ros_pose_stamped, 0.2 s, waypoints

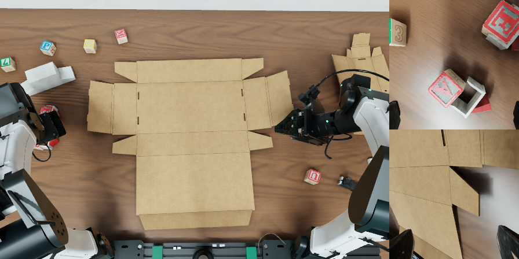R 305 -221 100, 8 63 -77, -5 -77 -63, 69. L 300 439 76, 22 32 -92, 50 -85 -17, 93. Camera 40 41 903, 32 -2 -95, 0 -100 2
right_pose: {position: {x: 0.3051, y: -0.2212, z: 0.1000}, orientation: {x: -0.941, y: 0.037, z: -0.030, w: 0.335}}
right_gripper: {position: 0.0688}
left_pose: {position: {x: 0.3004, y: 0.4391, z: 0.0755}, orientation: {x: -0.951, y: -0.241, z: -0.146, w: 0.129}}
left_gripper: {position: 0.0930}

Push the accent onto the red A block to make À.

right_pose: {position: {x: 0.3050, y: -0.2209, z: 0.1001}, orientation: {x: -0.941, y: 0.037, z: -0.029, w: 0.336}}
right_gripper: {position: 0.0695}
left_pose: {position: {x: 0.3023, y: 0.4400, z: 0.0728}, orientation: {x: -0.999, y: 0.042, z: -0.022, w: 0.015}}
left_gripper: {position: 0.0935}
